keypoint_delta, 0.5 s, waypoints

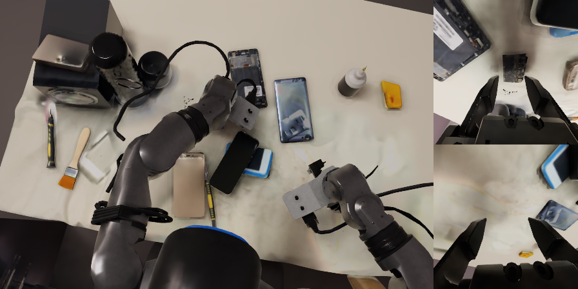R 208 881 83, -1 100 4, -46 -4 89, 69. L -12 942 253, -11 99 4, -40 0 -92, 44. Camera 965, 0 98 19, 100 0 0

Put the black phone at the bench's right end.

R365504538538498541487500487 L408441452500500495517502496
